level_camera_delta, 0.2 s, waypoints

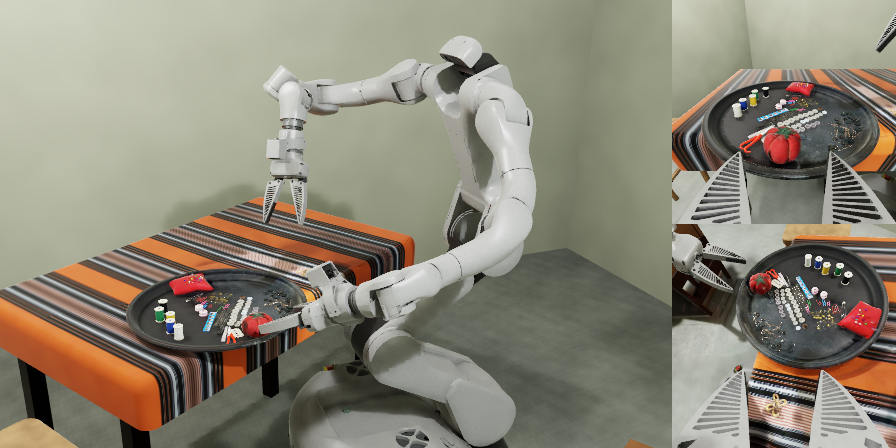R -140 648 1812, -9 90 -43, -90 11 41, 93. L -125 763 1461, -70 45 55, 61 -1 79, 106. Camera 826, 0 34 94, 100 0 0

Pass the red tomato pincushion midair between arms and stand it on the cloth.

R490489479507499496501 L491505506500500501501
